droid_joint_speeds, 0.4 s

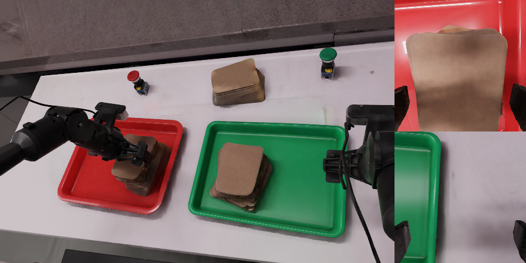R joints -3 71 -41 0 44 1, 257 -301 130, 35 -1 -93, -4 -100 0, 99. L joints -14 94 -55 -2 45 -1, 305 217 85, 17 -3 -99, -19 -98 0, 99. Camera 10 -212 716, 46 34 -82, 14 -94 -31

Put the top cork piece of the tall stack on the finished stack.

[0.00, 0.00, 0.00, 0.00, 0.00, 0.00, 0.00, 0.00, 0.00, 0.01, 0.00, -0.01, 0.00, 0.00]
